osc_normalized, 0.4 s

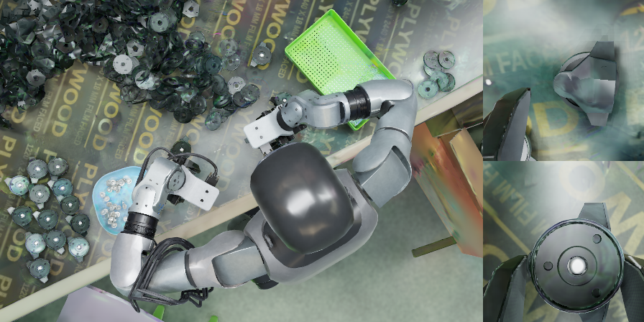R 175 -27 55, 1 52 -86, 100 -6 -3, 45. L 168 163 49, -17 -11 -98, -50 87 -1, 61. Camera 83 85 1195, 6 -4 -100, -51 -86 1

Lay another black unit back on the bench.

[-0.005, -0.002, -0.009, 0.000, 0.000, 0.000, 0.19, 0.000, 0.001, -0.007, -0.001, -0.001, 0.000, -0.47]
